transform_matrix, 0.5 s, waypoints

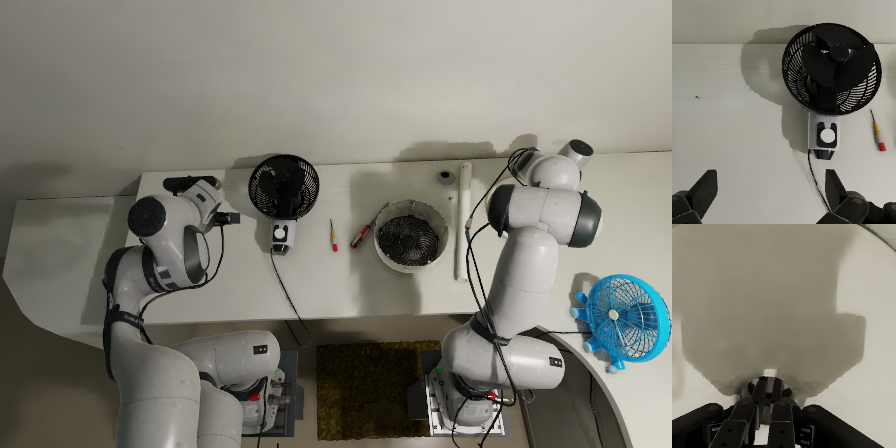R 570 -648 25, 0 0 -100, 2 -100 0, 11. L 345 367 384, 46 -2 -89, 2 -100 3, 89. Camera -136 37 1275, 46 2 -89, 0 -100 -2
right matrix: 1.000 0.024 -0.004 0.570 0.024 -1.000 -0.002 -0.648 -0.004 0.002 -1.000 0.025; gripper: 0.011
left matrix: 0.886 0.015 0.463 0.345 0.029 -0.999 -0.022 0.367 0.462 0.033 -0.886 0.384; gripper: 0.089

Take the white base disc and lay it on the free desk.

right matrix: 0.999 0.052 0.001 0.565 0.052 -0.999 0.001 -0.634 0.001 -0.001 -1.000 0.095; gripper: 0.045
